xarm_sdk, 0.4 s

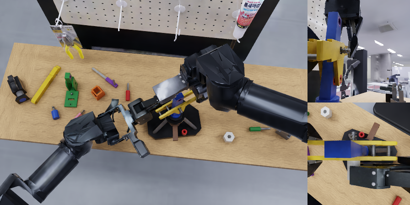R 508 -99 312, 5 -8 -100, 84 54 0, 29. L 495 -13 298, 53 -82 21, 11 -18 -98, 20. Camera 136 -7 1164, 36 4 -93, 11 -99 0
right.set_servo_cartesian([507.7, -98.5, 311.6, -180.0, 5.2, 122.9])
right.set_gripper_position(231)
left.set_servo_cartesian([495.2, -13.1, 297.9, -77.8, -0.5, -147.0])
left.set_gripper_position(159)

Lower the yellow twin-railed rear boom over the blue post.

right.set_servo_cartesian([507.5, -98.1, 300.4, -180.1, -4.3, 122.9])
right.set_gripper_position(0)
left.set_servo_cartesian([494.0, -12.7, 299.4, -86.8, -0.5, -147.3])
left.set_gripper_position(0)
